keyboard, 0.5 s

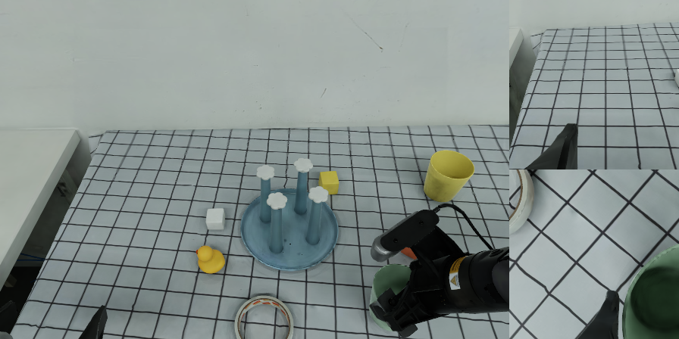R 179 493 219, -24 92 32, 83 2 56, 73. L -245 405 159, 4 34 94, 100 3 -6, 100. Camera 586, -3 73 68, 100 4 0

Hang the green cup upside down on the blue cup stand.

R> a24 r26 w5 k7 e11 j11 x7 L> d29 r20 w8 k8 q1 l18
